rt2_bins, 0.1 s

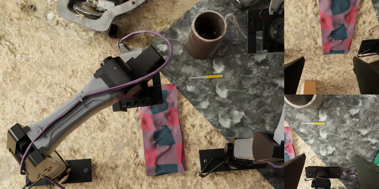R 273 -325 316, 47 -2 -88, -1 -100 1, 87. L 161 4 201, 12 -17 -98, 3 -98 17, 86. Camera -48 16 1095, 26 -2 -97, -8 -100 0

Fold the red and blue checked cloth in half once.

0 128 128 128 128 128 128 0 128 128 128 127 127 128 1
